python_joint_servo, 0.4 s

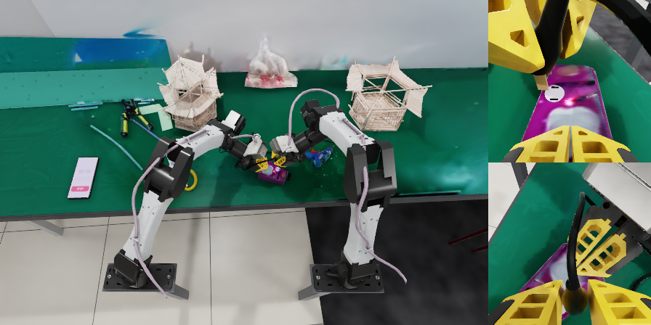R joints 12 120 92 -65 -47 -105, 355 -108 95, -19 72 -67, 92 37 14, 16. L joints -31 142 107 -41 64 72, 357 -71 43, -36 -83 -44, -92 38 3, 0. Camera -112 -1 929, 48 0 -88, 0 -100 0
right.servo_j([0.209, 2.098, 1.612, -1.134, -0.827, -1.828])
right.gripper.move(0.016)
left.servo_j([-0.532, 2.479, 1.873, -0.717, 1.110, 1.256])
left.gripper.move(0.000)

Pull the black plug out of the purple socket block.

right.servo_j([0.209, 2.098, 1.611, -1.134, -0.827, -1.828])
right.gripper.move(0.000)
left.servo_j([-0.486, 2.441, 1.937, -0.884, 1.087, 1.341])
left.gripper.move(0.015)
